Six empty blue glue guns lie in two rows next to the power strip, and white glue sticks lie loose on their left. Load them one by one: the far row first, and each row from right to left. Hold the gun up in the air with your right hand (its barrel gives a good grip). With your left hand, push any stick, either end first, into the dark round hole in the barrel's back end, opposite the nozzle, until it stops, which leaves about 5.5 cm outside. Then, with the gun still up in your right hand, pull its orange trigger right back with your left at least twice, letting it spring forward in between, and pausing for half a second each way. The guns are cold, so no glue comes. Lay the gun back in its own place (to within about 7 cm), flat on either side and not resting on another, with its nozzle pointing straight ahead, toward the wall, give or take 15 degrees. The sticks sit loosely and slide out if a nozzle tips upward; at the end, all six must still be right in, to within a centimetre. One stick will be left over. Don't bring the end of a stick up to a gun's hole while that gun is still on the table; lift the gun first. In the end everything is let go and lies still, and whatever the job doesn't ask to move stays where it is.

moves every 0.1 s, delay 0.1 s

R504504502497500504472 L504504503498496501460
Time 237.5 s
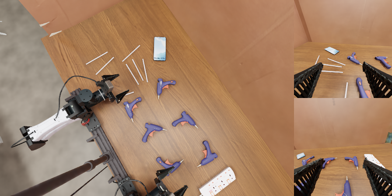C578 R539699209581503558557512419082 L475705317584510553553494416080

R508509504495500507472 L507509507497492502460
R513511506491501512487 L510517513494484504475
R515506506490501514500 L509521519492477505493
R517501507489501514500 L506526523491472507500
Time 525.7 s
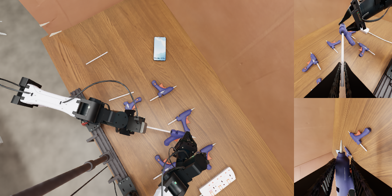C578 R548700253523561576465578448031 L502690262577562483478500402006

L504486500
L503489500
L501494500
hold
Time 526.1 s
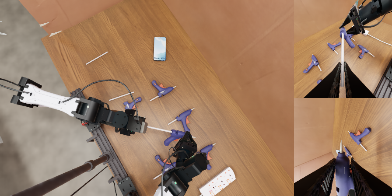C578 R548700253523561576465578448031 L503686262578560483479500402006

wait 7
L501502500499500501495
L501504500498499502495
L502507499
L502508499499500503495
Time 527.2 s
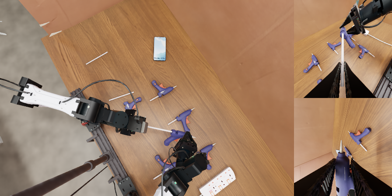C578 R548700253523561576465578448031 L503687262577561483480499402006

L502509498500500503495
L503510498500501503495
L503510499500501503495
R498499501 L502510499500501503495
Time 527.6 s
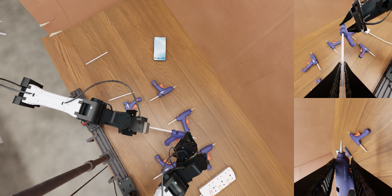C578 R548700253524562575465578448031 L504689262576563484480499402006

R498499501 L502509499
R498498502 L501509500
R498498502 L503501500501501508495
R498498502 L505492501502502513495
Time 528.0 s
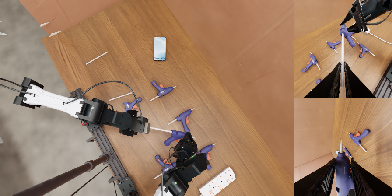C578 R548700253524562575464578448031 L505689262575565484480499402006

R498498501 L509487501502503514495
R498498501 L511487501502503513495
L509492500501503508495
L507497499500502503495
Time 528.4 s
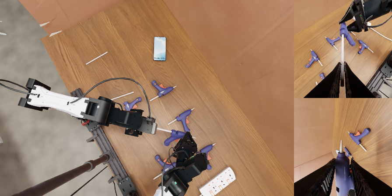C578 R548700253523561576465578448031 L507684262562577485478498402006

L504500500
L502500501
hold
hold
hold
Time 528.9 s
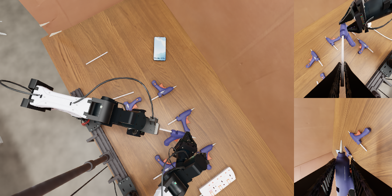C578 R548699253523561576465578448031 L508684262562577484478498402006

hold
hold
hold
hold
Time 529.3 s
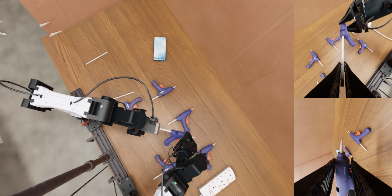C578 R548699253523561576465578448031 L508684262562577484477498403006

hold
L502502501500500499508
L503503502
L505504502
L505505500
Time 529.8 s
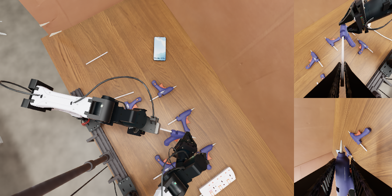C578 R548699253524561576465578448031 L509684262562576483477497403006

L509507499
L511507498
L516508497
L519508497
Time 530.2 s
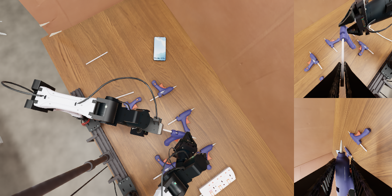C578 R548699253524561575465578448031 L514686261563576482476497403006

L523508496
L523508496
L519507497
L515505497
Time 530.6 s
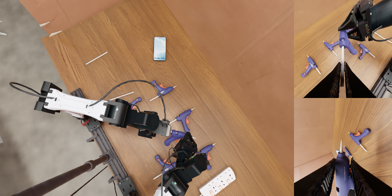C578 R548699253524561575465578448031 L521688259562576482476496403006

L512505497
L512505497
L510504498
L506503498
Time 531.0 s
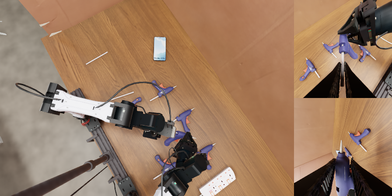C578 R548699253524561575465578448031 L525689259562576482476496403006

L506503499
L507503498
L509504498
L508504498
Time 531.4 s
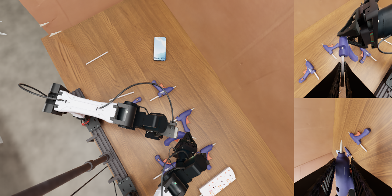C578 R548699253524561575464578448031 L527690258562576482476496403006

L505503499
L504503499
L503503500
L503503500
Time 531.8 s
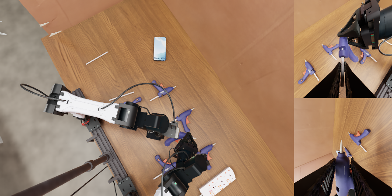C578 R549699253525561575464578448031 L527690258562576481476496403006

L503503500
L503503500
L502503500
R498500502 L502502501
R498500502 L501502502
R498499502 L501502502
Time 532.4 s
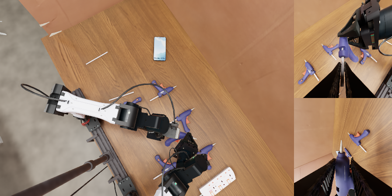C578 R549700252525562575464578448031 L528690258562576482476497403006

R498499502 L501501501
R498499502
R498499502
R498498502
R498498502
R498498501 L501500501500500500530
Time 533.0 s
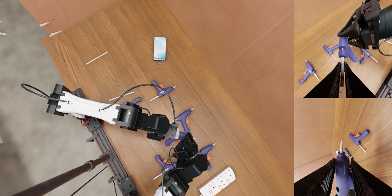C578 R549700252525562575464577448031 L528691258562576483476497403006

R498498502 L501501501500500500530
L497500499500501502516
R507501496498503498490 L495496497
R507501496498503498490 L495496497
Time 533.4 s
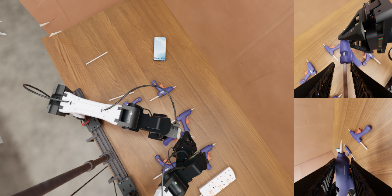C578 R547699254521560577464578449031 L529692259562577485478499402036

R507501496498503498490 L497496497
R507501496498503498490 L493484498497502500520
R506500496498503498490 L491472499496503499520
R504500499499500498490 L493470505489507497510
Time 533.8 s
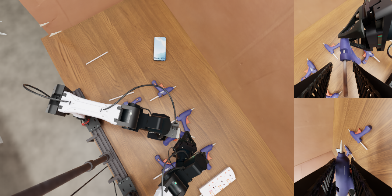C578 R547699254522561576464578448031 L527690259560579485478499403055

R501499501501497499490 L494472510483511495500
R495497507504489500490 L490483513479513494500
R488497512507482501490 L486493509476515492500
R484496516510477502490 L478506506475516493500
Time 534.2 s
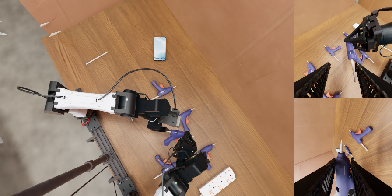C578 R547699255518559579469579447031 L528683268566569470474483405056

R481496517511474502490 L474513506474517494500
R480493518512473502490 L473516500474518493526
R479491518513472502490 L473517495474518491526
R478491517513472502490 L473519481475518489513
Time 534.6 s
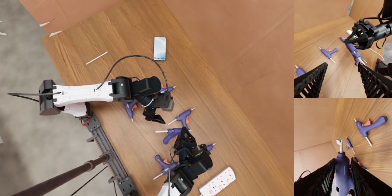C578 R542697261495551586482584449031 L524689275569549447461464415081

R478493515512473503490 L475519473476518490500
R482494510510480502490 L476515473481515495500
R484494509510482502490 L479515477482512498500
R485494508509483502490 L484514481484510497500
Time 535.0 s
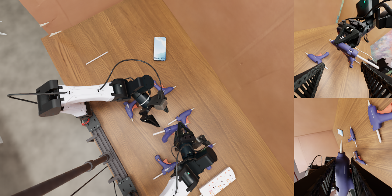C578 R539696264479545587490587453031 L522691270568532434447458426082

R486495508508484502490 L484518482485509499500
R487497506508486502490 L485523484487509503500
R490497504507490502490 L486522487490507506500
R491497503506491503490 L488520489492506505500
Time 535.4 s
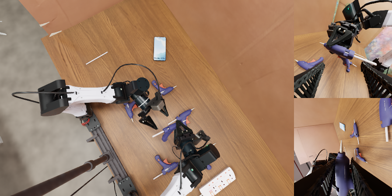C578 R537695266470540586495590456031 L521693267566519428441455433082

R491498503505491504490 L490518489493506503500
R491498504505491504490 L491521489492506503500
R491499505505491503490 L490523488492507503500
R491498504504492503490 L489522489493506505500
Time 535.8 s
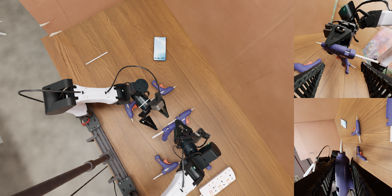C578 R536695267465538585497591458031 L522694266566512426436456437082

R491499503504493503490 L488520491495505507500
R492499502504495503490 L489515492496504506500
R492500502503495504490 L490513493497504504500
R492501502502496504490 L490513493498504504500
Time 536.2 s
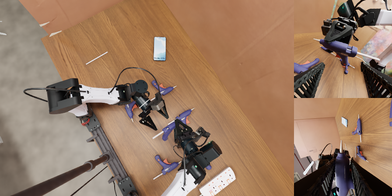C578 R536694267463537585499591460031 L521696266565511424436453439082

R493501502502496504490 L489514493498504505500
R494501501501497503490 L492510494499503503500
R496500500501498503490 L495506496
R498500500 L497504497
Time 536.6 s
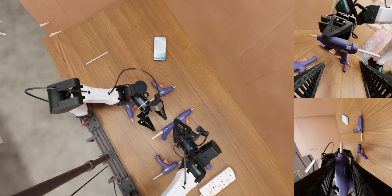C578 R534695267459535584497592461031 L519699265562512423437450441082

L499501498
hold
hold
hold
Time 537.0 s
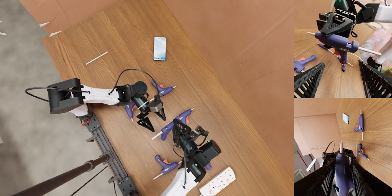C578 R534694267458534584497592461031 L519699264562512422436449442082

hold
L505501494500500500500
L510503487499500501500
L515504483
L519502485498497502500
L521498489498495501500
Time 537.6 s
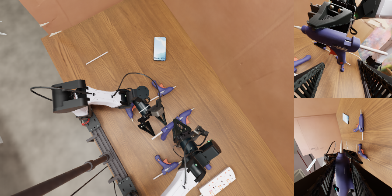C578 R534695267458534584497592461031 L520703257558512419435447445082

L521494493498495500500
L519491498499495499500
L518491499499495499500
L517490499499496498500
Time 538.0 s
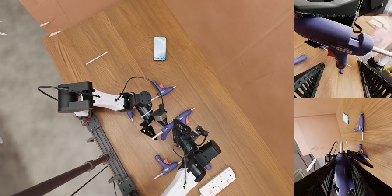C578 R534695267458534584497592461031 L523704254559513420437445445082

L517490498499496498500
L516490497499496498500
L517490497499496498500
L516490499499496497500
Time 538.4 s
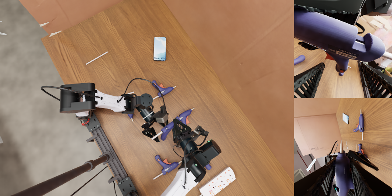C578 R534695267458534584497592461031 L524705251559513420438444446082

L514490501500496497500
L512489503500497498500
L512489503500497497500
L511489504500497497500
